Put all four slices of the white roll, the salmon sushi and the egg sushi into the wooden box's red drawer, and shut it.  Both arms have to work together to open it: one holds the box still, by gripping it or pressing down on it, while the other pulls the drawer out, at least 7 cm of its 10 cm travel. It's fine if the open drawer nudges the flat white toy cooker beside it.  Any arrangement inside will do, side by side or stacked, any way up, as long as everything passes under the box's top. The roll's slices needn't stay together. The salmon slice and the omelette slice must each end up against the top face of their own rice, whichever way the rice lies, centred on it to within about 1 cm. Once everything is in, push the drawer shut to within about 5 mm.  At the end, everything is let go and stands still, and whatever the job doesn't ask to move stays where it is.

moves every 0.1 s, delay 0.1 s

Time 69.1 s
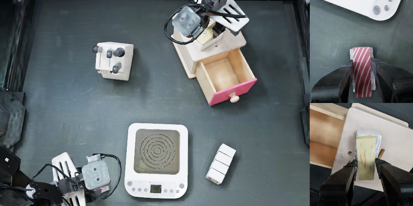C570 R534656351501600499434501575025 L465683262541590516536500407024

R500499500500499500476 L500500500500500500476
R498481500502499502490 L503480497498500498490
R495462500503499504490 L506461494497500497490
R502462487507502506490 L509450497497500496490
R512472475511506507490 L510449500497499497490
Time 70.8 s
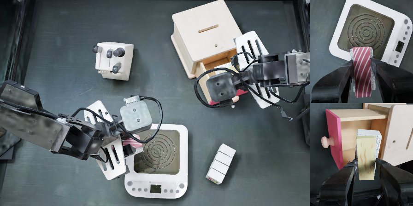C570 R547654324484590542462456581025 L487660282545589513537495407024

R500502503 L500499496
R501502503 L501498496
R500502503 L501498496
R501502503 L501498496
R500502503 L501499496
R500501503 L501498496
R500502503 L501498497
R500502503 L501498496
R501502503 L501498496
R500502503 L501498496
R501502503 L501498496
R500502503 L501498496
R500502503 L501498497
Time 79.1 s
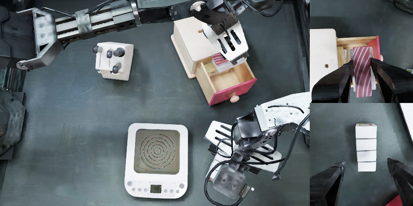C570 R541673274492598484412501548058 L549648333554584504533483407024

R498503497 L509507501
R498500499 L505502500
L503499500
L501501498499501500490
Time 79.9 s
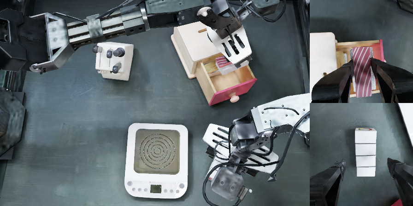C570 R541673273492598483412501547058 L550652333553584503532483407024

L500498498
L500498498
L500497499
L500498498
hold
L500497499
L500497499
L500497498
L500497500
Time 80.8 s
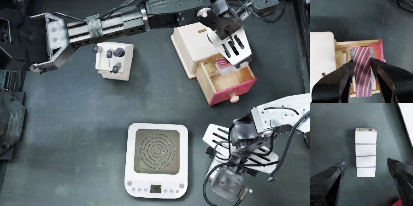C570 R541673273492598483412501547058 L550653333553585503532483407024

L500497499
L500497500
L500496500
L500496500
L500496500
L500496500
L500496500
L500496500
L500496500
L500496500
L500496500
L500496500
L500496500
R500511504500501499500 L500502497499499502490
R501522506500502499500 L500508494499499503490
R501524505 L501518493499499503490
R502521502 L502526492499499503490
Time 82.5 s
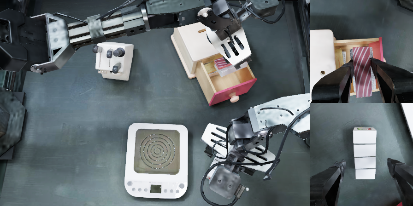C570 R541679275492598483412501548058 L550653332552585502533483407024

R502518499 L502533492498499503490
R502518498 L501538492498500503490
R501512498 L501540492498500503490
R501506498 L501539492498500502490
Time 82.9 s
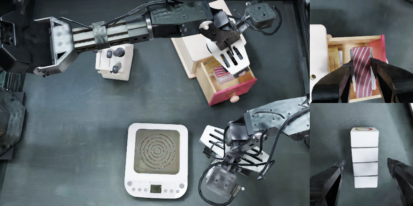C570 R541684275492598483413501549058 L550663330550586501534482408024

R501502498 L501529493
R501501498 L501526494500500502490
R502501498 L500525496502500503490
R502501499 L500524496503500504490
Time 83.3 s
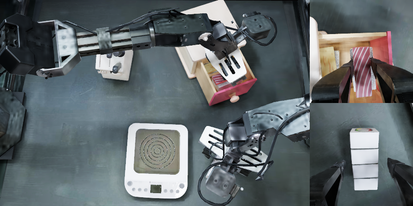C570 R541684275492598483413501549059 L551670329549587501534482407024

R502501499 L499520497502500503490
L501514500506500503490
L503512504510499503490
L504510504511499503490
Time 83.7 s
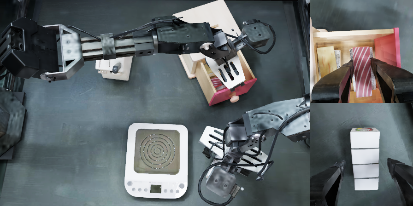C570 R541685275492598483413501549059 L550675330546588508534490407024

L504507500506500502490
L503503500
L500505502
L498507502500499501490
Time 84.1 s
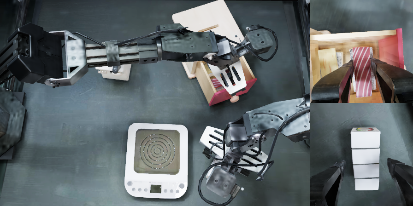C570 R541685275492598483413501549059 L551676330545588512534495406024

L496510503
L496508502
L498506502
L499503502
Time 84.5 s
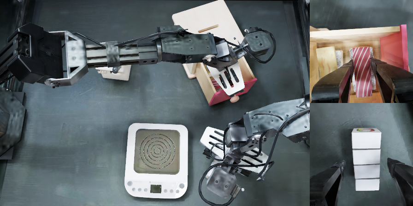C570 R541685274492598483413501548059 L550678330544589512534496406024

L499502503
L499502502
L499501502
L499501503
L499500503
L499501503
L499501502
L499501503
L499501502
L499500503
L499501503
L499501503
L499501503
L499501503
L499500503
L499501502
L499501502
L499501503
L499501502
L499501502
L499501502
L499501502
L499501502
R499500500500500500460 L499501502500499501514
R499499500500500500460 L499501502500499501507
R500500499500500500460 L499501502500500501506
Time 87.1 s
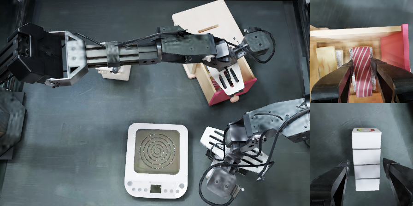C570 R541685274492598483413501548037 L550678330543589513535496406032

R500500500500500500464
R499500499500500500464 L502499500
R499500500500500500464 L502499499
L505470501501500496500
L508441502502500492500
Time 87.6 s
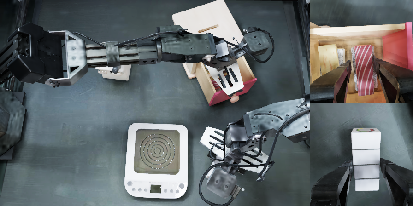C570 R541685274492598483412501548037 L550678330543589513535496406031

L506430503502500491500
L504431502502500492500
L495446495502502495500
L489456490502503497500
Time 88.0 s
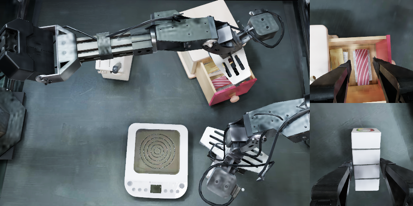C570 R541685274492598483412501548037 L550660331548586514535496407031

L473465476501506498500
L459472465501510499500
R495481499500500503490 L452476456501512499500
R490462498499500505490 L449479452501513499500
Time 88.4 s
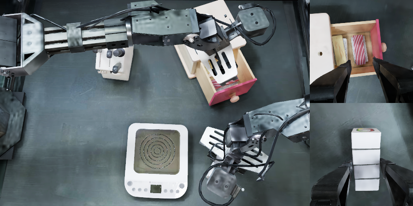C570 R541682274492598483412501548037 L535649321550586511526497403031

R492452501499501504490 L447482454501513499500
R495453504500502503490 L447484455501513499500
R499459512500505501490 L447485455501512500500
R500462519501508500490 L447486455501512500500
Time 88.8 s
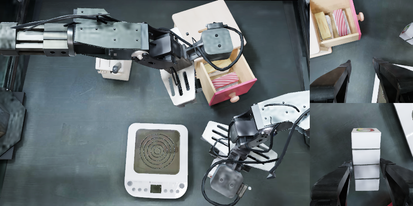C570 R540669275490598483412499548037 L518643309552585506514498401031

R502463532501513499490 L446489455501513501500
R502463541502516498490 L446491456501513501500
R503463551503520498490 L456503469501509501500
R504465556504522497490 L468515480500506501500
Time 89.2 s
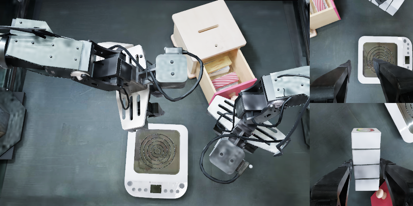C570 R541658287491599487422501562037 L500639295553585500501499400031

R505472560504524496490 L480519490500503501500
R506478562504524495490 L487517493
R506484564504525495490 L494511495
R507489566504525495490 L498507495
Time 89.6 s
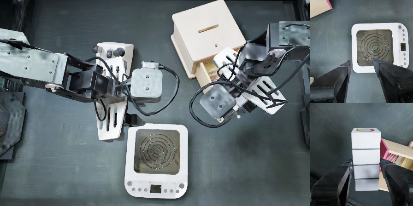C570 R543650309495600494442502582037 L494643293553585499498500400031

R506499563504524496490 L500510497500501503500
R506507560504523496490 L501515498500500504500
R506517538502515496490 L501515498500500504500
R506522518500508497490 L501514498500500504500
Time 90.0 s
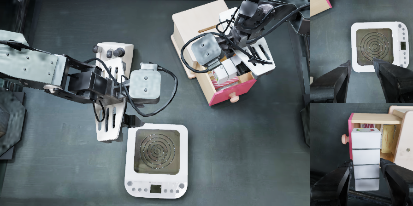C570 R546652328500600499465501594037 L494644293552585499499500400031

R503521504500503499490 L501512498500500503500
R504520501 L501512498500501503500
R503515500 L501512498500500503500
R502511499 L501511497
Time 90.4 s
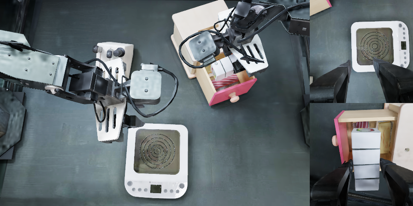C570 R546658329500600499466501594037 L494644293552585499499500400031

R502507499 L501512497500501503500
R502505499 L501511497
R503503499 L501512498500501503500
R502503499 L501512498500501503500
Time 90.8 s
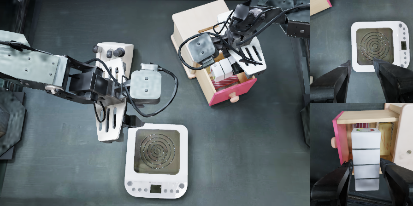C570 R546659329500600499467501594037 L494644293552585499499500400031

R502502500 L501512497500501503500
R502502500 L501512498500501503500
R502501500 L502510498
R501501499 L501511498
R502501500 L501511498500500503500
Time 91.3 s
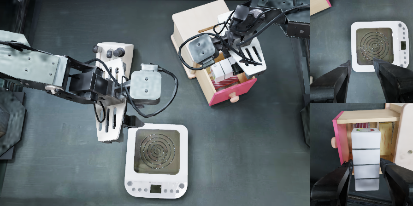C570 R546659329501600499467501594037 L494644293552585499499499400031

R502501500 L501511498
R502502500 L501511498
R502502500 L502511498500501503500
R501501499 L501511498
R502501500 L501511498
L502510497
L501512497500501503500
R502501500 L501511498
R502501500 L502511498
L502510498
L502511498
L502510498
L501511498
L501511498
L502510498
L501511498501500503500
R494499500500499501490 L501511498
R488499499501498502490 L502510498
R492505500500499501490 L502511497
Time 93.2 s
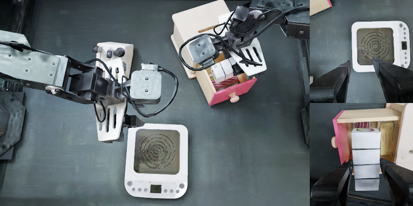C570 R545660329500600499467501594037 L494644293552585500499500400031

R497509501 L501511497500501503500
R500511501 L501511497500501503500
R501512501499500501490 L502511497
R501510501498500504490 L501511497500501503500
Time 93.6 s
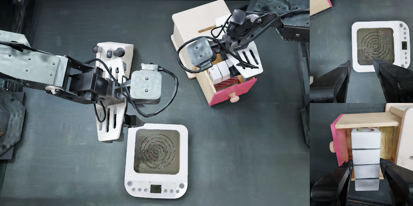C570 R545663329499600499467501594037 L494644293552585500499500400031

R502509502498500506490 L501510497
R502510502498500508490 L501510497
R500510502498500509490 L501510497
R500508501498500507490 L501510497
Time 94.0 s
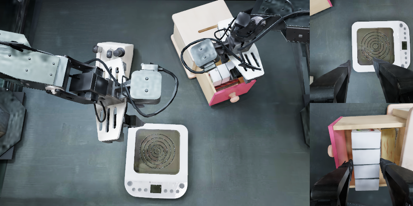C570 R545667329491600496467500594037 L494645293551586500499500400031

R500506501498500506490 L501508497
R501506501499500505490 L502504497
R501507502499500505490 L501502498
R500506502499500505490
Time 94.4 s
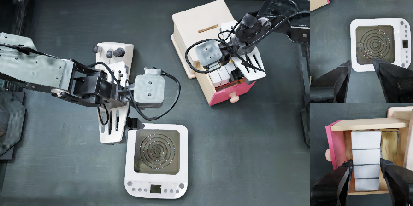C570 R546670329486599495467500594037 L494647293550587499498500400031

R500503502499500503490
hold
R500501499
R500504499499499499490
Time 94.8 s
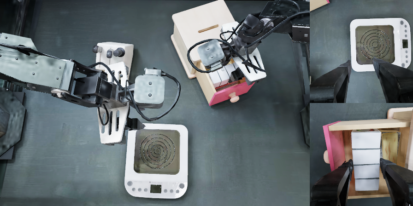C570 R546671329484598494467500594037 L494647293550587499498500400031

R500503499
R500502499
hold
hold
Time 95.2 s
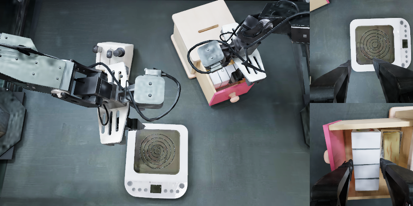C570 R546672329485599493467501594037 L494647293550587499498500400031

R499500500500499500514
R499500500500500500507
R499500500500500500505
hold
hold
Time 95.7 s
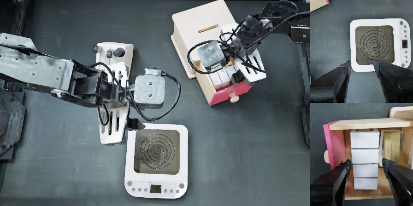C570 R546672329485599493467501594043 L494647293550587499498500400031

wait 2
R497480502501500502500
R494460505502500504500
R495452497505500504500
R500456488507500502500
